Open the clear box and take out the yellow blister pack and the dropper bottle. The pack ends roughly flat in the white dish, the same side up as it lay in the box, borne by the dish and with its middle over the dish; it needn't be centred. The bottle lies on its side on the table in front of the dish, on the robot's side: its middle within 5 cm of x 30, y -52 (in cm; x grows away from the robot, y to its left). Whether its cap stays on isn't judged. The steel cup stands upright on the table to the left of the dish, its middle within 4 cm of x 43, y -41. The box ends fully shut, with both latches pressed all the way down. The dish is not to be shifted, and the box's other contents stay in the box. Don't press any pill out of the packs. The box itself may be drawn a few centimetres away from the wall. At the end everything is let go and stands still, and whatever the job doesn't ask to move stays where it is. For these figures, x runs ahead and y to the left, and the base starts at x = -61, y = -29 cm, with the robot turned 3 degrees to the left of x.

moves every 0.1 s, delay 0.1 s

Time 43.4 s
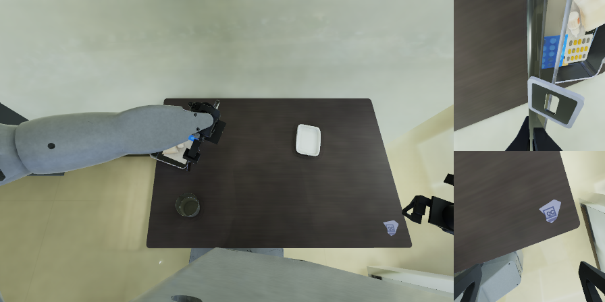C568 R628656266503600508593500462089e652575160 L479659334494593537408481535002e382591279 E508569

L507499500503500506500
L512499499503501504500
L510498500503500504500
L509499500503500505500
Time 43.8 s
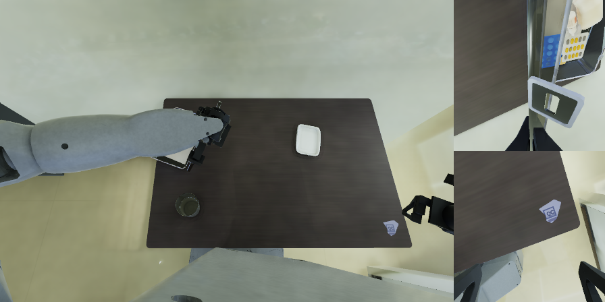C568 R628656266503600508593500462089e652575160 L481659333487591539410473534002e385593281 E508569

L507498501502500503500e510497511
L504497502e505494508
L502495504
L500495504
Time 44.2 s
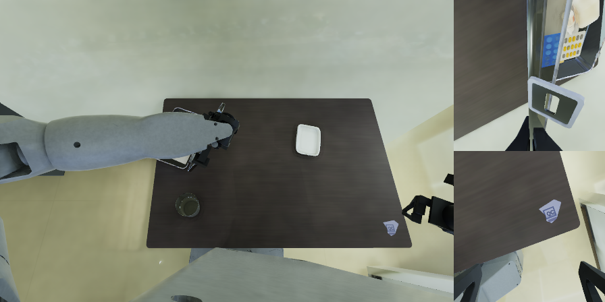C568 R628656266503600508593500462089e652575160 L484660332483590541412468534002e389594284 E508569

L500497503
L499497502
L499497502
L500497502
L500497501
L500497501
L501498501
L500498501
L500498500
L500498500
L500498501
L500498501
L500498500
L500498500
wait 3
L500498500500500500527
L500498500500500500527
